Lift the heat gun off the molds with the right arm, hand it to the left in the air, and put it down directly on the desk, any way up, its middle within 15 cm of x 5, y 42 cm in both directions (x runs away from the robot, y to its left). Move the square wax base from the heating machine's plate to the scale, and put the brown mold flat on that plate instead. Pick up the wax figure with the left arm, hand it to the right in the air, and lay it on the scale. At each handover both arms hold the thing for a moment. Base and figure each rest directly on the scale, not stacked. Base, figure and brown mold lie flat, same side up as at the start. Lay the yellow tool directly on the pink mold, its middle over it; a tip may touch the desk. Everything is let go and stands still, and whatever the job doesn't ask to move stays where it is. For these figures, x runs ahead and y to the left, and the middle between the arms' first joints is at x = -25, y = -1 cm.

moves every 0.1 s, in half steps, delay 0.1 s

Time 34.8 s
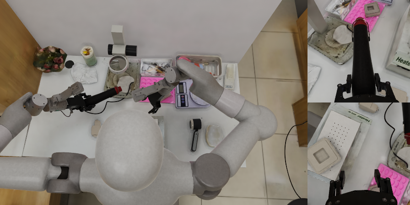C570 R497762342456588483454494588060e594711313 L428780353563570533547500412048e365689269

R495500478504482492492e491464516 L440528499500482502490
R491498474506478492495e487454519 L424538496498476504490
R495496480508480490495 L430540495498476502490
R493496478506480490495 L432542495498478502490
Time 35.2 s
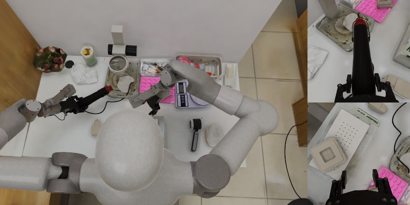C570 R496763337464591481442494582052e592705315 L416786353558570542560499420048e365685269

R493498476506480490500 L430542495498476504490
R495498484504488496500e490456510 L456524498500486504490
R495498484502486496500e490448510 L458526496498488502490
R501496486506482490500 L446534499500480502490
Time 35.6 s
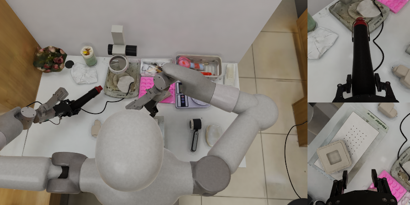C570 R495763333470593480434495575049e589700318 L406792352551571548569499427048e365686269

R495496478506480490500 L436544497498476502490
R497500484504488494500 L462526496498488502490
R497500484504488494489e484454507 L474526499500492502490
R497500480504484492489e478442509 L478532501502494502490
